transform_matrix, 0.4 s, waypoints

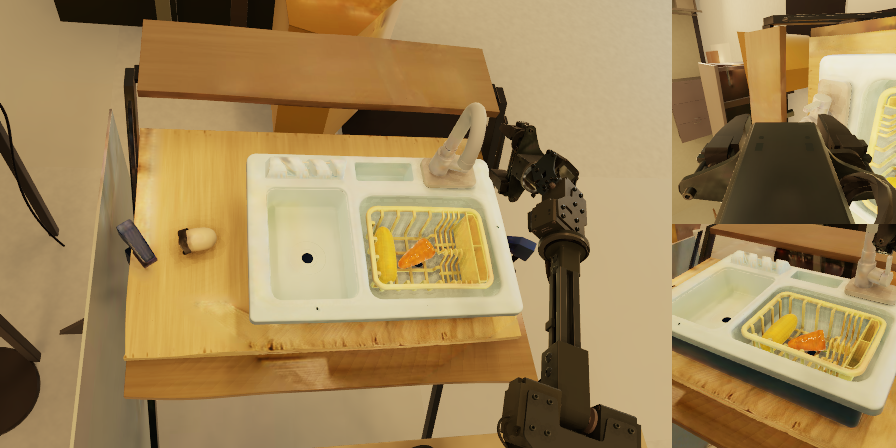R 414 -115 191, 79 -3 -62, -62 1 -79, 56. Camera -8 249 770, 46 -19 -87, -6 -98 18
matrix: -0.035 -0.618 0.785 0.414 -0.999 0.012 -0.035 -0.115 0.012 -0.786 -0.618 0.191; gripper: 0.056

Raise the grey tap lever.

done
